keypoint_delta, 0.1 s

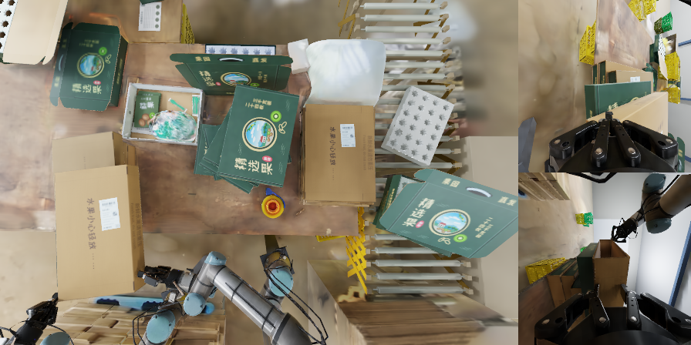R -502 899 -352, -97 -3 24, 3 -100 0, 49. L -840 866 -438, -3 77 64, -4 -64 77, 0. Camera 1225, 0 100 9, 100 0 0

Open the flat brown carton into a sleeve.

R500500500500495500500504500 L503500500500497504500503497
